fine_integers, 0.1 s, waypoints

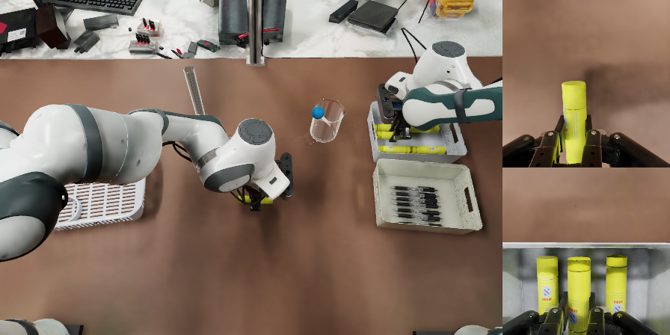R 619 -428 38, 0 1 -100, 100 -2 0, 24. L 398 8 28, 0 0 -100, -100 -2 0, 23. Camera 8 -1 937, 48 2 -88, 2 -100 -2
61879,-42839,3758,-22399,-21911,-43,2353,39778,766,2772,22411,-22009,-96,2349

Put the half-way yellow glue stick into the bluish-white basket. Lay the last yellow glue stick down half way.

62042,-42932,2271,-22459,-21945,-22,8,39957,692,1582,22417,-21993,-25,0
